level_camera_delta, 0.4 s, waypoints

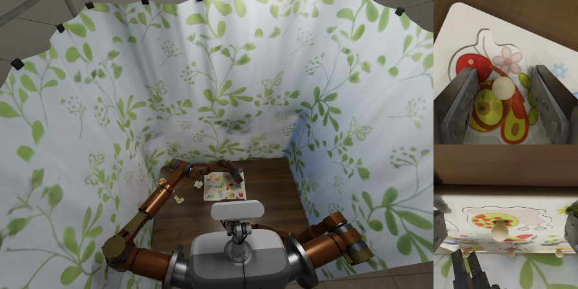R 75 1274 535, -2 71 71, -100 0 -3, 66. L 137 1273 702, 40 90 16, 42 -3 -91, 27. Camera 1298, -2 78 62, 100 2 0

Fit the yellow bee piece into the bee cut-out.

R500502498498501500499 L499376501500500500500
